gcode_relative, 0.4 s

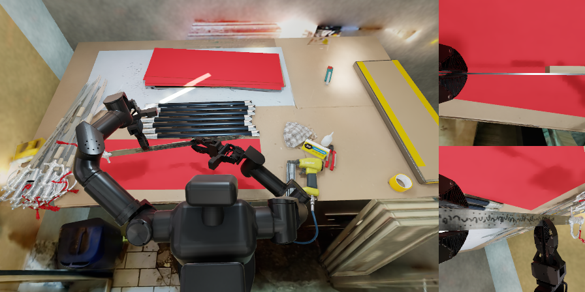R 475 101 149, 45 86 -23, 40 4 91, 31. L 448 342 163, -38 -21 -90, -90 -14 41, 3. Camera -171 -13 1169, 52 -2 -85, -3 -100 0

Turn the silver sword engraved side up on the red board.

T1 G91 G1 X-46.5 Y-23.3 Z-36.4 A-1.9 B11.6 C-4.6 S0.0
T2 G91 G1 X-26.2 Y-22.1 Z-39.9 A-1.9 B11.4 C-4.3 S0.0
